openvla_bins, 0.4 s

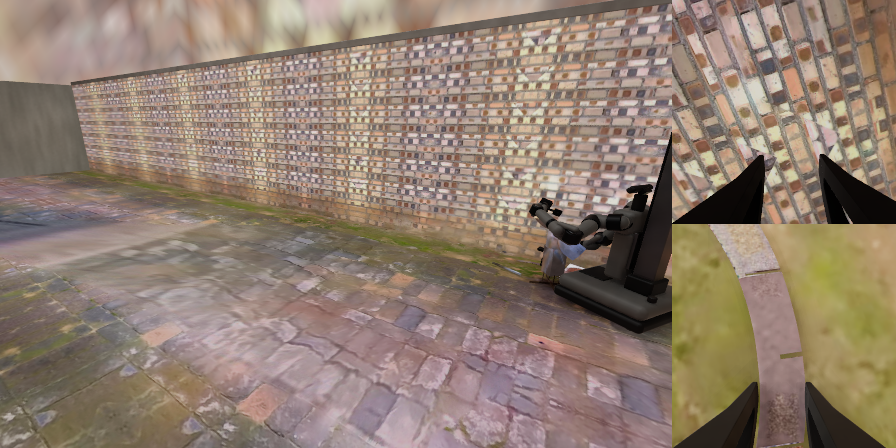R 1645 320 2662, -24 66 71, 81 -26 52, 29. L 1411 -120 2240, 68 -7 73, -31 87 37, 35. Base. Camera 1124, 0 -95 -30

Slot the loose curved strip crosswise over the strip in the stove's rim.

128 128 128 127 128 128 0 128 128 128 128 128 128 102 128 128 128
